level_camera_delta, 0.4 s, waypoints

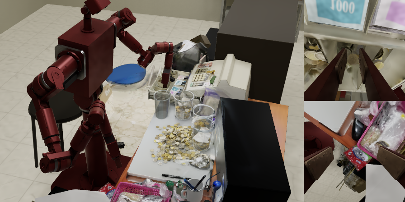R -157 1128 1184, 22 97 -7, 32 -14 -94, 74. L 83 1214 1931, -9 100 2, -17 0 -99, 18. Camera 1280, 0 56 83, 100 0 0

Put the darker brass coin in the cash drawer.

R500500500500500500500 L500500500501500499515
